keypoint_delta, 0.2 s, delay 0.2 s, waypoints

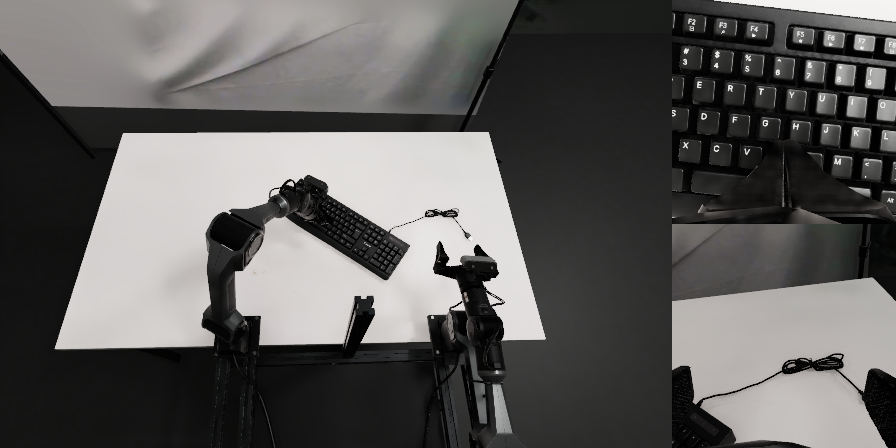R 344 873 375, -3 27 96, 99 13 -1, 100. L -47 1025 557, 18 93 31, 87 -1 -49, 0. Camera 1073, 2 89 45, 100 -2 0

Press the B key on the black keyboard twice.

L498514499496503493496503493
